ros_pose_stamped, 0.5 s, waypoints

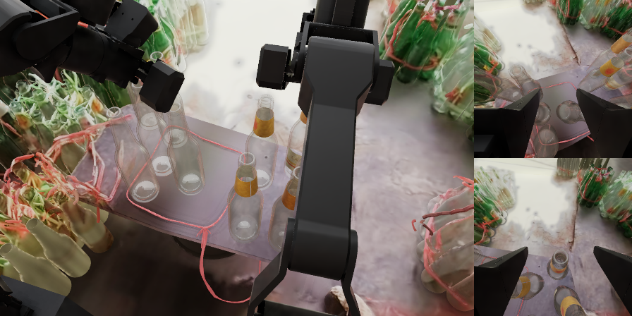R 459 -195 287, 73 6 -68, 8 -100 0, 86. L 388 57 284, 62 -28 -73, -40 -92 1, 48. Camera -13 -195 696, 55 16 -82, 29 -96 0
right_pose: {position: {x: 0.4588, y: -0.1951, z: 0.2866}, orientation: {x: -0.916, y: -0.034, z: -0.400, w: 0.016}}
right_gripper: {position: 0.0860}
left_pose: {position: {x: 0.3880, y: 0.0573, z: 0.2839}, orientation: {x: 0.911, y: -0.189, z: 0.358, w: 0.081}}
left_gripper: {position: 0.0476}

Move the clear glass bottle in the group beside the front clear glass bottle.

right_pose: {position: {x: 0.4588, y: -0.1951, z: 0.2867}, orientation: {x: -0.916, y: -0.034, z: -0.399, w: 0.016}}
left_pose: {position: {x: 0.3503, y: 0.0242, z: 0.2788}, orientation: {x: 0.898, y: -0.241, z: 0.353, w: 0.102}}
